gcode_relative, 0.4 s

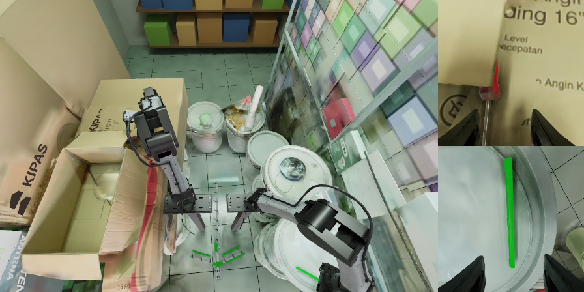R -288 -392 104, -3 -8 -100, -87 48 -1, 52. L 320 373 244, -7 67 -74, 99 12 1, 47. Camera -188 13 994, 49 -2 -87, -2 -100 1

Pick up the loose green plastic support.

T1 G91 G1 X0.0 Y0.0 Z0.0 A0.0 B0.0 C0.0 S51.6
T2 G91 G1 X-2.7 Y18.4 Z-21.9 A0.2 B-0.4 C-0.4 S47.1
